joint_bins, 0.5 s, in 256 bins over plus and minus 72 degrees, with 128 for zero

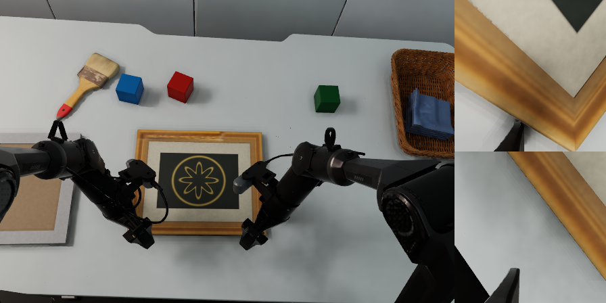R joints 21 111 -50 33 47 -49, 200 -114 36, -33 33 -89, 65 -60 -46, 100. L joints -17 112 -45 -37 46 57, 199 145 36, -33 -33 -89, -64 -62 46, 100. Camera 3 1 852, 42 -5 -91, 0 -100 6

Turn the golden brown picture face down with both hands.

129 112 128 127 133 140 255 128 112 127 131 136 115 255
